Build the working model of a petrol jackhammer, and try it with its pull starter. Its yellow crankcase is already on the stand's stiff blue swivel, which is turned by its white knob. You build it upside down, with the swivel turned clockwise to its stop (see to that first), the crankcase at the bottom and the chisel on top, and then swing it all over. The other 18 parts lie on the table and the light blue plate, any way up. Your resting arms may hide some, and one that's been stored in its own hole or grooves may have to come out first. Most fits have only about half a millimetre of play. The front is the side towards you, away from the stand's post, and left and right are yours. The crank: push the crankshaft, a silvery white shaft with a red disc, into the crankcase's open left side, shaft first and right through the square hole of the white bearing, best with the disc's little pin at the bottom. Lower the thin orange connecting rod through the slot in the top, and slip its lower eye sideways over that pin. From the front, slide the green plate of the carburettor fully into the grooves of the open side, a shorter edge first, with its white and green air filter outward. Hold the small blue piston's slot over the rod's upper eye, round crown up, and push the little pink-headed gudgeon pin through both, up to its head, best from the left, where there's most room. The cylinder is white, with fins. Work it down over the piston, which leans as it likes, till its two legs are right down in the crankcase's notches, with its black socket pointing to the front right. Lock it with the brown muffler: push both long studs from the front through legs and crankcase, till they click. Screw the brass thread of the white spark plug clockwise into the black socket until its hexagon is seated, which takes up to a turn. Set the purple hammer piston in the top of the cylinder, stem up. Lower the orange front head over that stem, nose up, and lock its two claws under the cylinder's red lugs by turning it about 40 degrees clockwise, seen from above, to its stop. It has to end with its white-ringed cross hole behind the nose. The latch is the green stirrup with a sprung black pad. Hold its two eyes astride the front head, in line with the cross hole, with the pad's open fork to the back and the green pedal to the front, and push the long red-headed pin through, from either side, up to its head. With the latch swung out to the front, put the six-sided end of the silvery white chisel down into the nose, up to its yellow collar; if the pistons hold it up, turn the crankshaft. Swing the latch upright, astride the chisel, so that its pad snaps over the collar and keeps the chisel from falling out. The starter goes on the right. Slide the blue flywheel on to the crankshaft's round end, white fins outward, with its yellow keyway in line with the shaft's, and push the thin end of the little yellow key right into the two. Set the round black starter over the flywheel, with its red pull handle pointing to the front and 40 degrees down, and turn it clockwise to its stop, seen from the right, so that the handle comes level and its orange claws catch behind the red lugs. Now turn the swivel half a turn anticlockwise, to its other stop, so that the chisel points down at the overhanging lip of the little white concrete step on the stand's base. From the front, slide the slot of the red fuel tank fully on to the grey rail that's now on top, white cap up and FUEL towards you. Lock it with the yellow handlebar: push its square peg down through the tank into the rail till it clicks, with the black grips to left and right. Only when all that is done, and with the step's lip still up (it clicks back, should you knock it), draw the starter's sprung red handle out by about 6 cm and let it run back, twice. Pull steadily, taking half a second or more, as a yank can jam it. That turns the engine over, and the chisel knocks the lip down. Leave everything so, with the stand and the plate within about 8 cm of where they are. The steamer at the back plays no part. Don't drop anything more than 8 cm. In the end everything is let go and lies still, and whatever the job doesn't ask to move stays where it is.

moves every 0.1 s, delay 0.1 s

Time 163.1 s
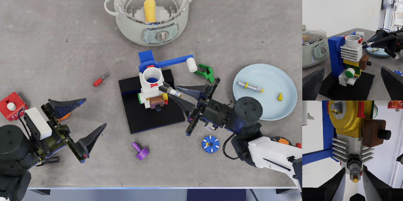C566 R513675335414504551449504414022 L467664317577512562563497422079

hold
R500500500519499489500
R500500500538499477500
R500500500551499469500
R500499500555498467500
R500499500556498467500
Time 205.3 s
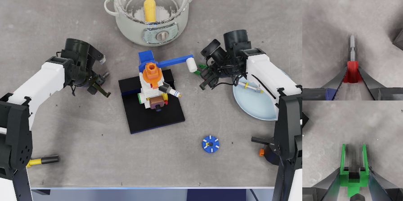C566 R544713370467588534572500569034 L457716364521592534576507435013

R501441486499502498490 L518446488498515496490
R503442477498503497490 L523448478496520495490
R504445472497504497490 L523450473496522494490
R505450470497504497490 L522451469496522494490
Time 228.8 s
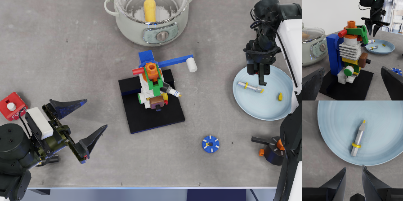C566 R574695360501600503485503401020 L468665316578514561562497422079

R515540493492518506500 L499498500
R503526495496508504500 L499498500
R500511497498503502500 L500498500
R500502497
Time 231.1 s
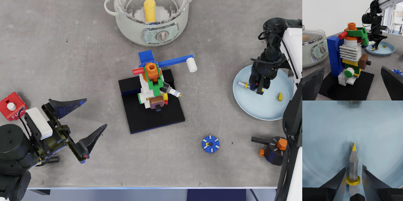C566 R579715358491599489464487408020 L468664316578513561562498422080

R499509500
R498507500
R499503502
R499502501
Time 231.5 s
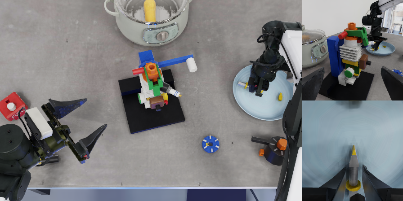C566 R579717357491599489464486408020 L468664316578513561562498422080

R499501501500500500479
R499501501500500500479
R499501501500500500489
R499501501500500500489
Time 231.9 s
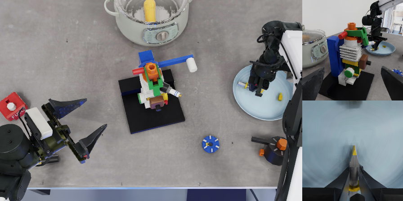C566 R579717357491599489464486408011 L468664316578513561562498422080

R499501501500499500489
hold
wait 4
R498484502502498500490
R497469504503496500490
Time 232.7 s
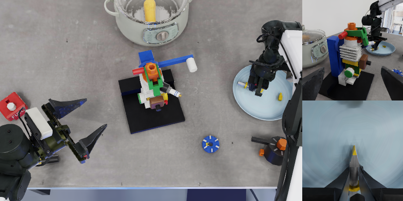C566 R579717358491599489464487408011 L468664316578513561562498422080

R487459511511485500490
R479457517518474500490
R471462521522468500490
R471467522523467499490
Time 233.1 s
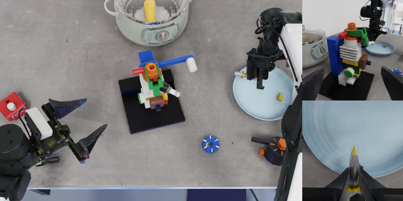C566 R571702363491599505490505401011 L468664316578513561562498422080

R470467520524467498490
R469464520525467497490
R468461519526467496490
R467460516526467495490
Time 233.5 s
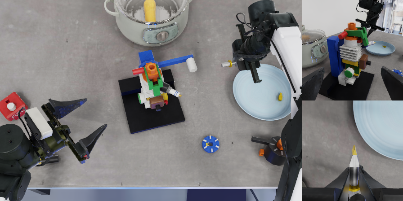C566 R560693368487596525526527407011 L468664316578513561562498422080

R467458513527468494490
R466456512528468493490
R466453509529469493490
R466451506530470492490
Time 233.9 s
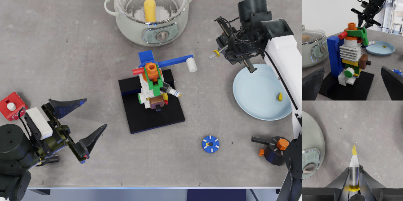C566 R548680371479586546561549437011 L468664316578513561562498422080

R467448502531471491490
R467446500532472490490
R467445496533473490490
R467444493533474490490
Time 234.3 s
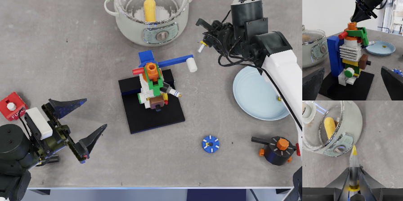C566 R534663369465567565583555488011 L468664316578513561562498422080

R467445489534476489490
R467446486536477489490
R462455482537478490490
R459461479538480491490
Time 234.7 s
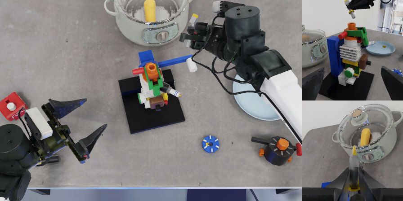C566 R522650364453548574586542528011 L468664316578513561562498422080

R456470472539483493490
R456474467540485495490
R462478462539487498490
R469480459537489500490
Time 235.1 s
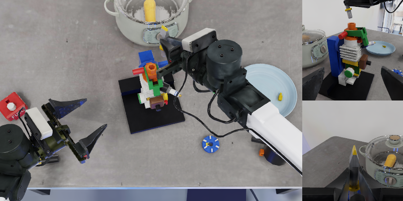C566 R503646350436519574577512563011 L468664316578513561562498422080

R485487474525495501490
R497494489514499502490
R504494499507501503490
R503492500504500503490
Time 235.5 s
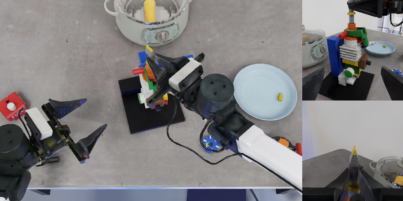C566 R499647344432505573574499568011 L468664316578513561562498422080

R502490499503500502490
R502490499503500502490
R502490499503500502490
R502490499503500502490
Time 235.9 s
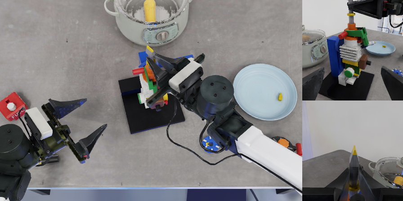C566 R499647344433504574574499567011 L468664316578513561562498422080

R502492499
R502495500
R501498500
hold
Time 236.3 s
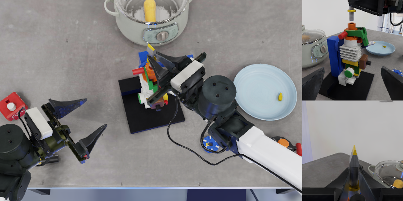C566 R499645344433501574574499567011 L468664316578513561562498422080

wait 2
R500503500499499500490
R499506501
R499506501
R499505501
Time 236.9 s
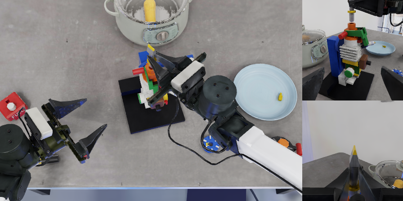C566 R499646344432502573573499568011 L468664316578513561562498422080

R500504500
R500505500
R500505500
R500506501
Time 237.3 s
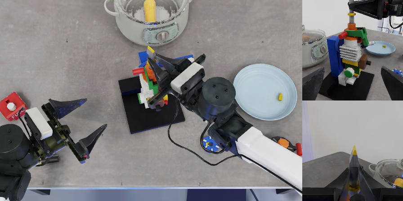C566 R499647343432502573573499568011 L468664316578513561562498422080

R500508501
R500510501
R500509500
R500508500
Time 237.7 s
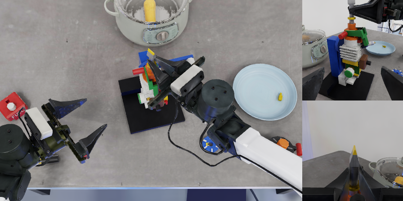C566 R499650344432502573573499568011 L468664316578513561562498422080

R500509501
R500509501
R500506500
R500502500
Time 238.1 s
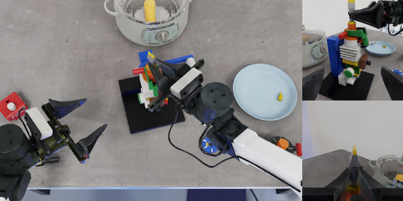C566 R499652344432501573573498568011 L468664316578513561562498422080

R500503501
R500503501
R500503501
R500502500
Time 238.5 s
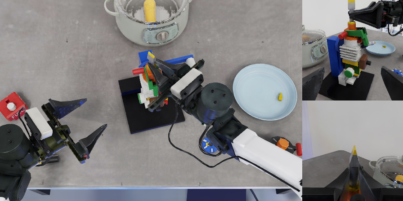C566 R499652344432501573573498568011 L468664316578513561562498422080

R500502500
R500502500
R500502500
R500502500
R500502500
R500502500
R500502500
R500502500
R500502500
R500502500
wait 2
R500501500499500500514
R500500500500500500510
R500500500500500500507
R500493500
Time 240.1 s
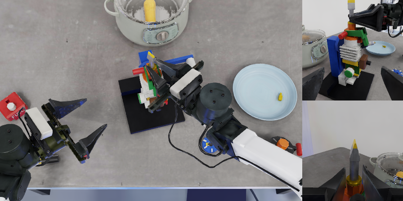C566 R499655344432504573573499568021 L468664316578513561562498422080

R500492500503500502500
R500493500
R500495500
hold
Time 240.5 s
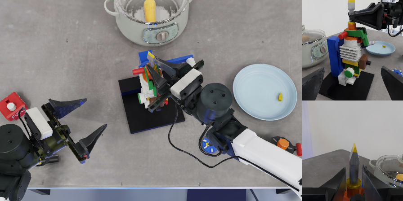C566 R499653344432501573573499568021 L468664316578513561562498422080

hold
hold
R505500494
R511500487
R516501481500501500500
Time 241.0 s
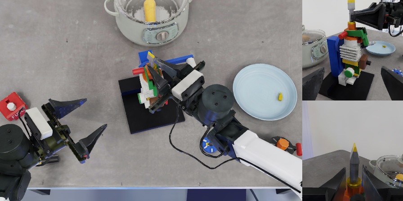C566 R501653342432501573573499568021 L468664316578513561562498422080

R518503479499503499500
R513509482499506498500
R508513486499509498500
R504516490499511497513
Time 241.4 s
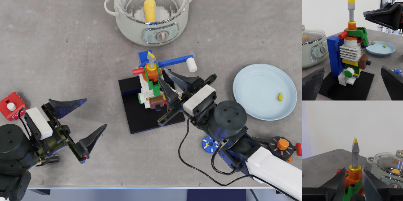C566 R506654335435501576576499565021 L468664316578513561562498422080

R502512493500512498513
R500511493501512498508
R500512493502512499500
R499514489502514499500
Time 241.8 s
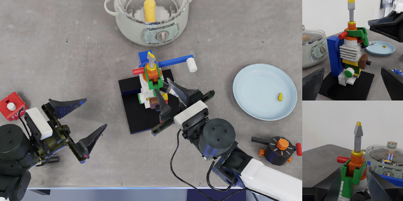C566 R506659331446503584584497554033 L468664316578513561562498422080

R499515485502516500500
R501515483502516501500
R504513485502514501500
R505510487501512501500
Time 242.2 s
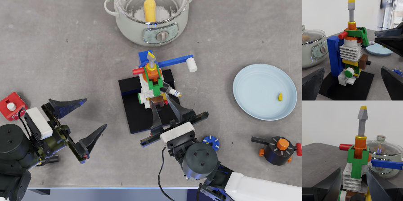C566 R505666325461502592592496539033 L468664316578513561562498422080

R504507489501509501500
R504506492501507501500
R502505499500505500500
R501504504500504500500
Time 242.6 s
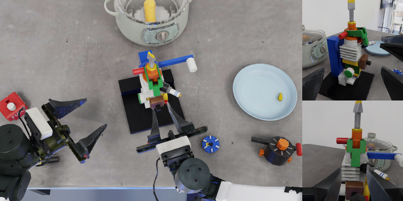C566 R506669321471500596596498529033 L468664316578513561562498422080

R499504506
R499503508500503500500
R499502508500503500500
R500502506
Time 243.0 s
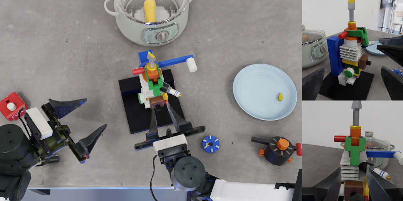C566 R505670323474500597597498526033 L468664316578513561562498422080

R501501503
hold
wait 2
R499500507
R498501513
